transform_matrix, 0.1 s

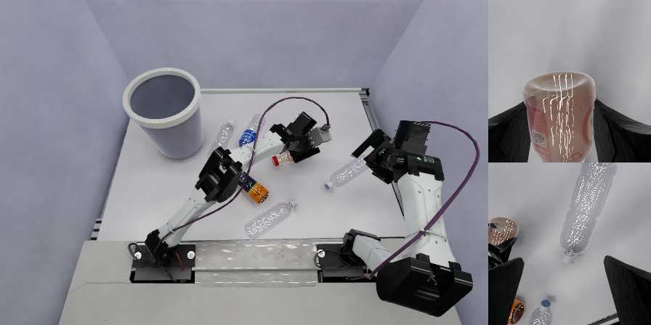R 258 -354 189, 61 -16 -78, -59 -74 -31, 86. L 388 -189 43, 30 -57 -76, -95 -29 -15, 54. Camera -113 42 851, 49 0 -87, -1 -100 0
right matrix: 0.528 -0.592 0.609 0.258 -0.652 -0.742 -0.155 -0.354 0.543 -0.315 -0.778 0.189; gripper: 0.086
left matrix: 0.132 -0.945 0.298 0.388 -0.769 -0.287 -0.571 -0.189 0.625 -0.154 -0.765 0.043; gripper: 0.054

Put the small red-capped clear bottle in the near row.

left matrix: 0.207 -0.917 0.341 0.377 -0.746 -0.373 -0.551 -0.164 0.633 -0.140 -0.761 0.095; gripper: 0.014
